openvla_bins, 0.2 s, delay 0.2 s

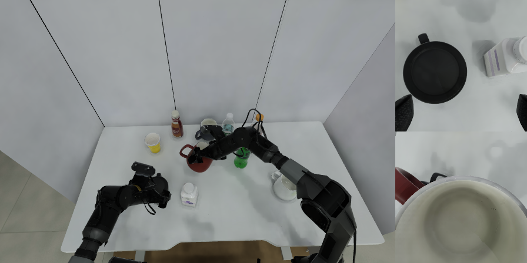R 13 101 759, -62 41 67, 74 -1 68, 93. L -148 212 710, 27 23 94, 93 19 -32, 99. Camera 844, -2 -63 -78

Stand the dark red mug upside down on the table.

138 128 117 111 127 151 204 140 122 128 134 134 114 255
